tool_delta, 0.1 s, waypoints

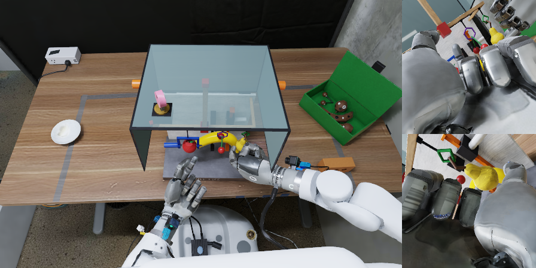R 137 694 366, -7 20 98, 100 -2 8, 52, tips -67 -135 231, -65 -197 231, -28 -145 132, -7 -147 129, 13 -153 122. L -25 625 289, 48 -68 55, 49 73 48, 29, tips -67 148 218, -67 186 219, -33 152 123, -12 153 120, 8 160 113. Camera 868, 0 86 51, 100 0 0

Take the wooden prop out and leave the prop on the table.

R503499500499500500503t500500500i500500500r500500500 L500500500499500501503t500501500i500499500r500500500
